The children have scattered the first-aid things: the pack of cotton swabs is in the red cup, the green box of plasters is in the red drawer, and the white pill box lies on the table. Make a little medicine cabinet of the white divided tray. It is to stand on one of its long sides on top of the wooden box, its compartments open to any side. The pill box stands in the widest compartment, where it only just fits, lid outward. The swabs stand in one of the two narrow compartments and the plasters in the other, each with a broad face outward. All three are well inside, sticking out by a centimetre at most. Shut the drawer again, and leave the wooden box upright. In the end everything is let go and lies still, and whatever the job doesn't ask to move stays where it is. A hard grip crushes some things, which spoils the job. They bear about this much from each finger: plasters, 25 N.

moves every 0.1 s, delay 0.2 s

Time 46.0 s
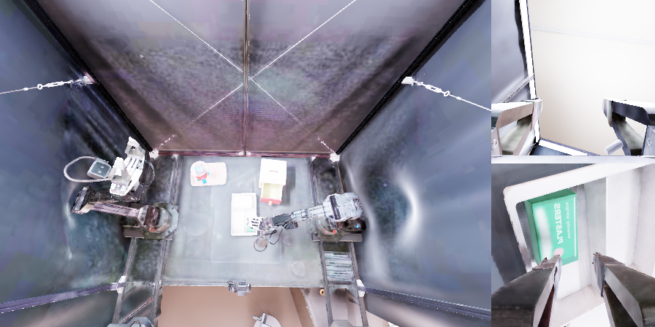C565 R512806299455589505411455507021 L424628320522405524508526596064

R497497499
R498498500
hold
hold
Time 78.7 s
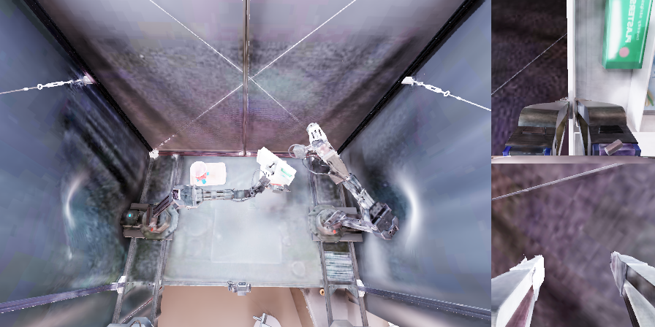C565 R580709391496551586452424543046 L546757374565502576502400501002

L499500503
L499502502
L499501502
L499501503
L499502502
L499501502
L499501502
L499501502
L499501502
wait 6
L499500501500500501531
L499501501500500501531
L499500501500500501521
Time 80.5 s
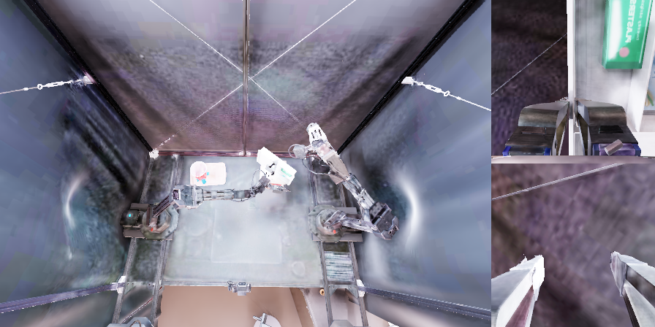C565 R580709391496551586452424543046 L546758374565502576502400501010

hold
hold
hold
hold
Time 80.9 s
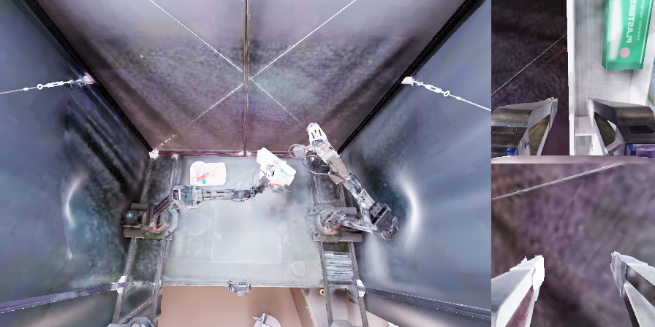C565 R580709391496551586452424543046 L546758374565502576502400501031

L494500494
L487500487
L485497481
L486493477
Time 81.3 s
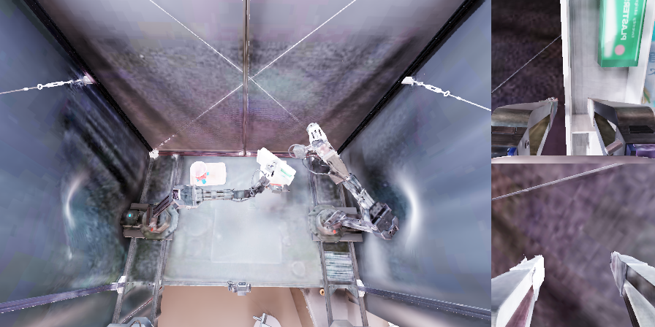C565 R580709391496551586452424543046 L544759375564503577504400501031

L490494477
L492496480
L494496484
L494497486
